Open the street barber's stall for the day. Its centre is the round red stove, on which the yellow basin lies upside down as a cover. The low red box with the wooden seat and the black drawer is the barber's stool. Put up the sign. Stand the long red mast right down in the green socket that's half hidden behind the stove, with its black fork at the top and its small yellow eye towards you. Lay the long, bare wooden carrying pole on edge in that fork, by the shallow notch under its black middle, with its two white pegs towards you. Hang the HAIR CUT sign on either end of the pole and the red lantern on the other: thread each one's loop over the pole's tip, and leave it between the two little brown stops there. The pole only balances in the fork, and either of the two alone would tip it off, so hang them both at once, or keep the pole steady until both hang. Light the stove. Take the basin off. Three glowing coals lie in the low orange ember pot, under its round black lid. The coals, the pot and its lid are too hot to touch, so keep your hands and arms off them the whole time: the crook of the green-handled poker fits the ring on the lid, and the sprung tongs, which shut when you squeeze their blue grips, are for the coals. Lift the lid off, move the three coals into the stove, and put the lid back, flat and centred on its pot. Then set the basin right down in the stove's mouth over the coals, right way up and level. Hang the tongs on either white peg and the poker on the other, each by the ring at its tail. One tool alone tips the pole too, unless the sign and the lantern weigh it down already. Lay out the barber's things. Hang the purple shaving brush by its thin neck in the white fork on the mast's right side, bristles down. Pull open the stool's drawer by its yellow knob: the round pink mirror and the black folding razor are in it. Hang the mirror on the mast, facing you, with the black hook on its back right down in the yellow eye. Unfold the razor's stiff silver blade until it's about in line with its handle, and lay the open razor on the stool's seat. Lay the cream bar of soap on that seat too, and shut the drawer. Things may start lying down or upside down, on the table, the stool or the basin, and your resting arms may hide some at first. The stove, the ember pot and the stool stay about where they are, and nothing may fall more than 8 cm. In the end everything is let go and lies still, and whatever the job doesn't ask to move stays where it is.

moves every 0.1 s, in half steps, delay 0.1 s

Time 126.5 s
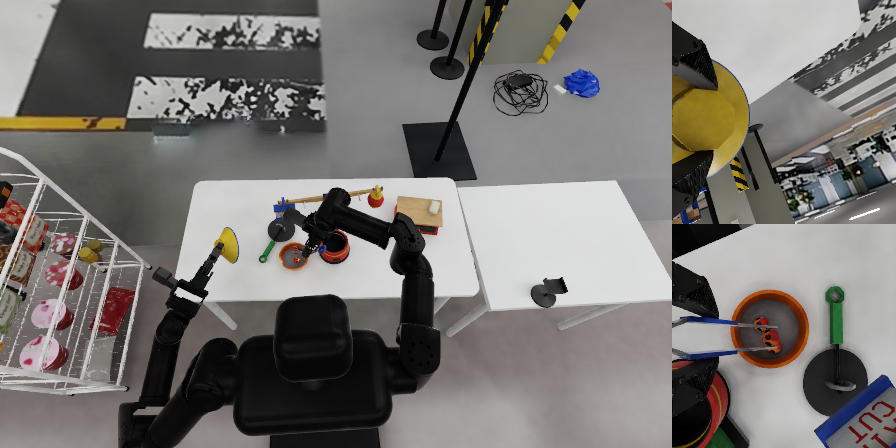C561 R476812398475596512545501589036e550727352 L394792392520526594554416511054e382766245

R565464519498500492490
R567474518498500492490e527448500
R570482520496500493490e526448498
R576488522498500490490
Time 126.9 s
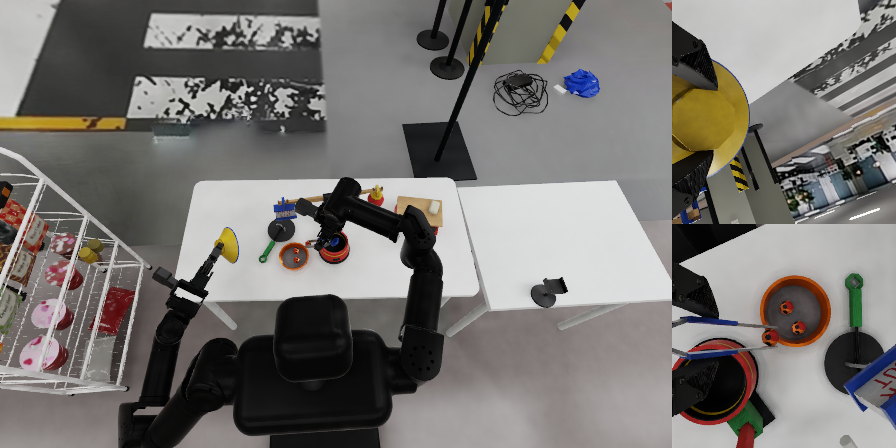C561 R489806401479597509545502589036e556719352 L394792392520526594554416511054e382766245

R576502520498500490490
R569516518496500493490
R561520516497500495490
R535538509
